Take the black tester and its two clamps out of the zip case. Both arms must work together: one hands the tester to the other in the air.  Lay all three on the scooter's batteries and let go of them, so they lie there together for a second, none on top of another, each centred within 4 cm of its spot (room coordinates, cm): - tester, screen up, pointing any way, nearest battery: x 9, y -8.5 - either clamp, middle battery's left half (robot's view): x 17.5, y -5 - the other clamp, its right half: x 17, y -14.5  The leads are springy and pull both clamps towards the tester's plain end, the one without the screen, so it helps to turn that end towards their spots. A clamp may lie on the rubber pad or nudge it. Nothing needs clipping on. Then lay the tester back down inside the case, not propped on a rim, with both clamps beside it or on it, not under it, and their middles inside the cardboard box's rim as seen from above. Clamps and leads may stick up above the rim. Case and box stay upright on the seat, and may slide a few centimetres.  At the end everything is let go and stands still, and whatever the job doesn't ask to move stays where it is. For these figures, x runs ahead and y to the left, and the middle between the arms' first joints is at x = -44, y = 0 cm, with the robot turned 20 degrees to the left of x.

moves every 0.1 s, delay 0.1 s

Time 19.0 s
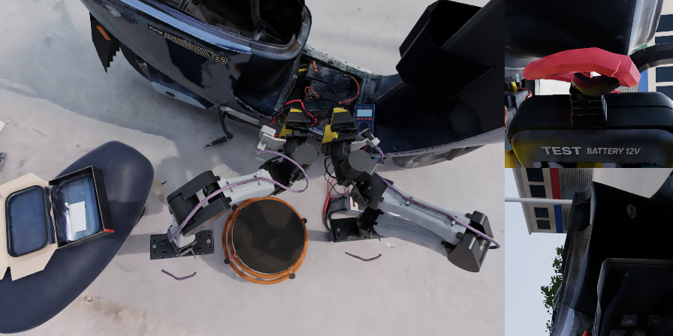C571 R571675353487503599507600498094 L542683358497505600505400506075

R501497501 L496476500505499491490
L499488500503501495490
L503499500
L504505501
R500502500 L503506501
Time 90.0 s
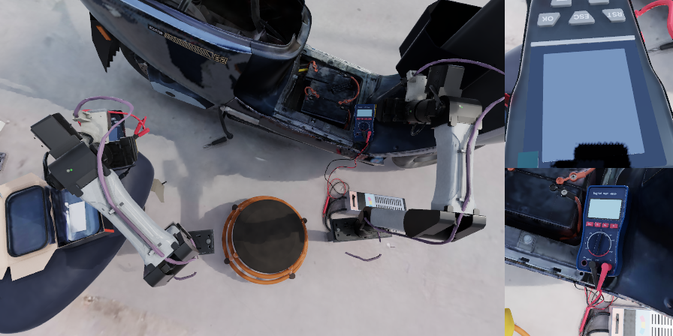C571 R618677360501586551600499501084 L419669318484583553598506520076

L476486495506506506490
L469485492505504506490
L466487490504503506490
L467489489504504506490
L471489489504505506490
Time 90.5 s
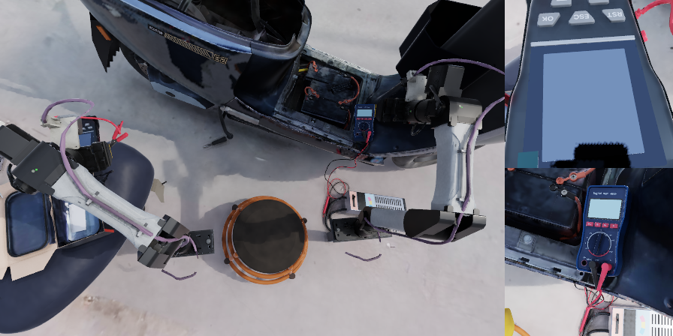C571 R618677360501586551600499501084 L404668313481584551597508523076

L473490488504505506490
L473490487503505506490
L476490488503505506490
L475491487503504505490
L475492486503504505490
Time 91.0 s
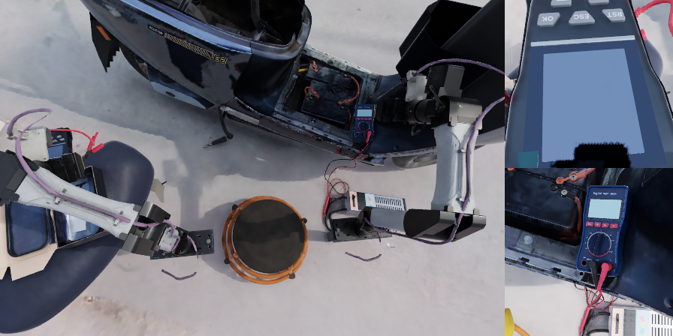C571 R618677360501586551600499501084 L389670305478585547596510526076

L477492487503504505490
L475492486504503507490
L476491488504504508490
L477490489504503508490
L485488496505504508490
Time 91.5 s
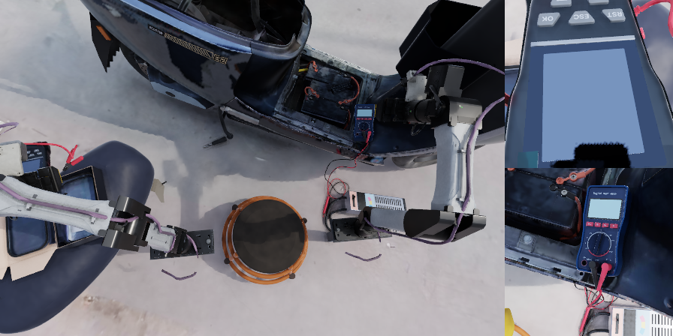C571 R618677360501586551600499501084 L376672296475586544595513529076

L488488498505504507490
L489487499505504507490
L488487499505504507490
L490488499504503506490
L493488501504504505490
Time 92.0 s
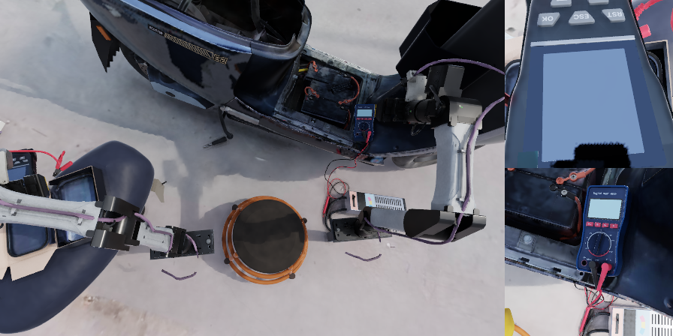C571 R618677360501586551600499501084 L370673292473586543594516529076

L495487502504504505490
L496488501504503505490
L498489501504503504490
L498489501504503504490
L499488502504503504490
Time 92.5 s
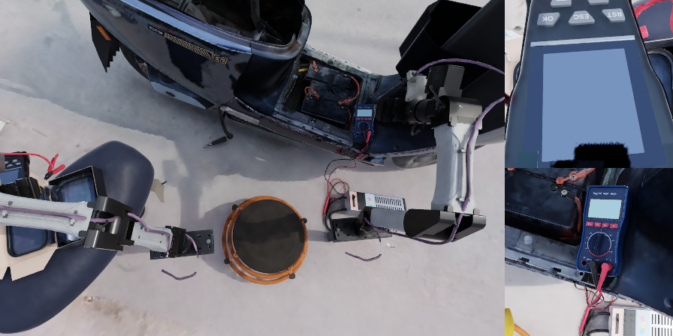C571 R618677360501586551600499501084 L366673291471586542594517529076

L502488503504503504490
L504488504504503504490
L505488505504503504490
L505488505504503504490
L505488505505503504490
L505488505504503503490
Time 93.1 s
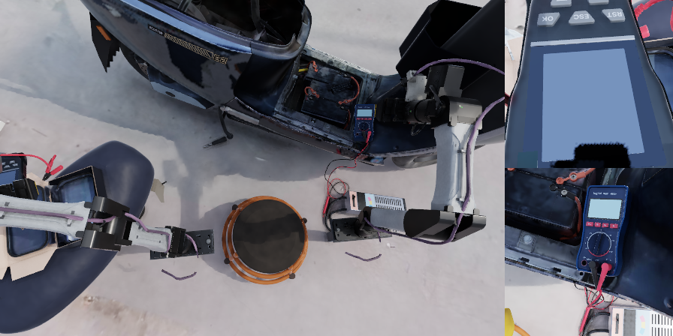C571 R618677360501586551600499501084 L365673291471586542594517529076

L505488504504502503490
L505489503503502503490
L504492502502501502490
L504493501
L502496500
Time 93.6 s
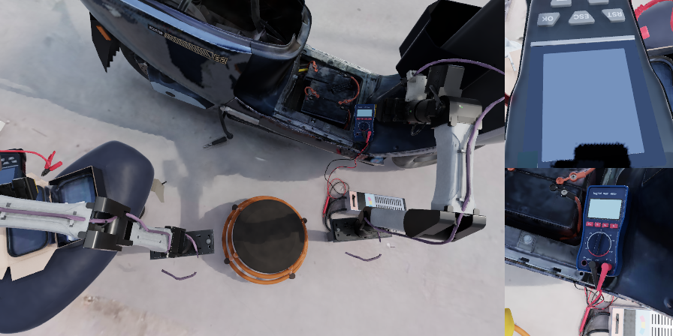C571 R618677360501586551600499501084 L366670292470583546594519528076

hold
hold
L500502500
L499502500
L499502500
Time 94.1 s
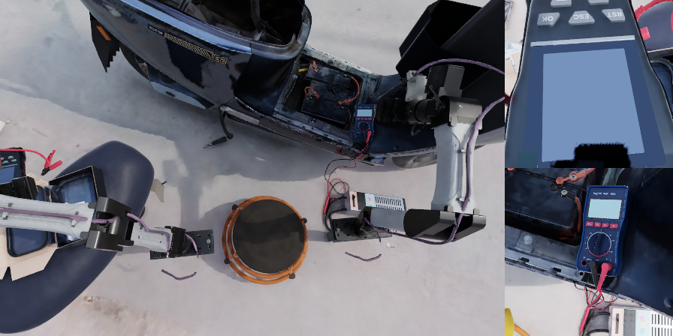C571 R618677360501586551600499501084 L366669292470583546594519527076

L499502499
L499502500
L499502500
L499502500
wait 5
L507508488500501501490
L514514477
L514512478
L514509479499502501490
L513512483499504500490
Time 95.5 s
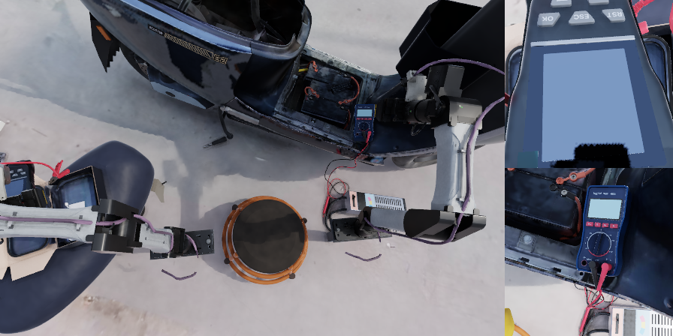C571 R618677360501586551600499501084 L370675284471585544594517530076

L512527488499504494490
L509538492499502490490
L504543499499501489490
L502545500499500490490
L500533500499500493490
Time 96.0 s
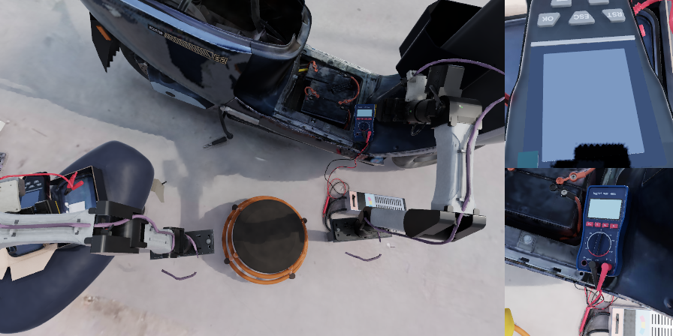C571 R618677360501586551600499501084 L374688281481588544596506528076

L501535499498499494490
L503539499497498493490
L505535499497498493490
L508532498494498493490
L508528497493498495490
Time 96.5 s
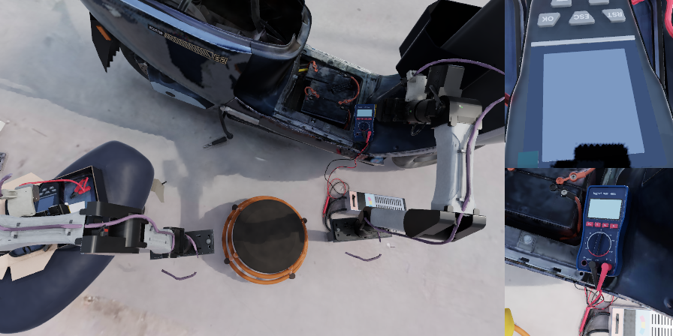C571 R618677360501586551600499501084 L375700281486589543596501529076

L511531496491498494490
L511522496493499495490
L511517495493499496490
L511514494494499497490
L514515494494499496490
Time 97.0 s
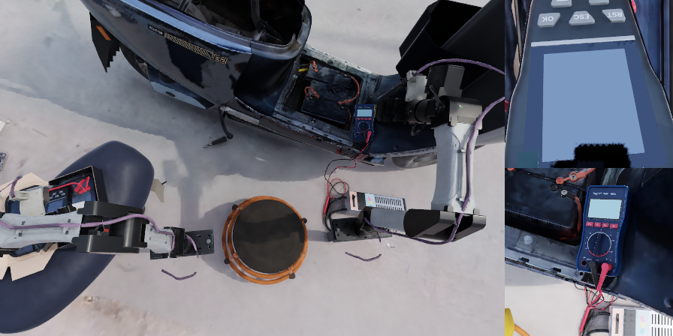C571 R618677360501586551600499501084 L376708280488592537595500530076

L514514495494499496490
L513513495494500496490
L512512495495500496490
L512512495495500496490
L513513495495500496490
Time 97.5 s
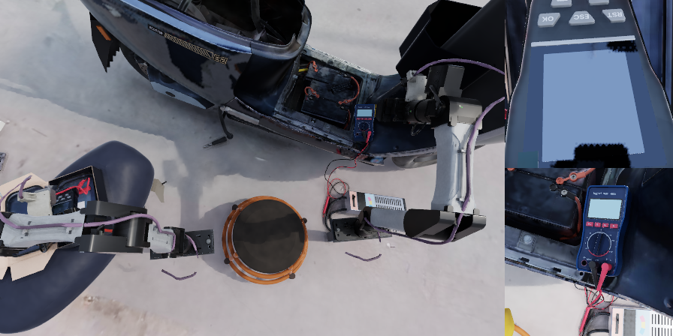C571 R618677360501586551600499501084 L378712279489593534595500530076

L512511495495500496490
L511507496496500496490
L509505497496500496490
L510504498497500496490
L510505498497500496490
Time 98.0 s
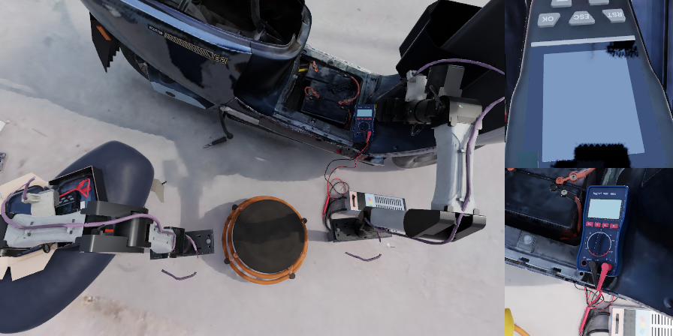C571 R618677360501586551600499501084 L379714279490594533595500530076

L510504498497500496490
L509504498497500496490
L506503498498500497490
L506502498
L505501499
